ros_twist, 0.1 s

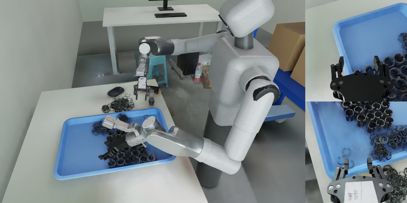R 428 -96 149, 9 62 -78, 99 -10 4, 42. L 572 232 120, 82 -9 -56, -14 -99 -4, 70. Camera 382 789 815, -1 -79 -62, -100 2 0

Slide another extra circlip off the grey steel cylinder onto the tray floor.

right_twist: {linear: {x: -0.036, y: 0.016, z: -0.101}, angular: {x: -0.07, y: -0.02, z: 0.52}}
right_gripper: {position: 0.042}
left_twist: {linear: {x: 0.000, y: 0.000, z: 0.000}, angular: {x: 0.00, y: 0.00, z: 0.00}}
left_gripper: {position: 0.070}
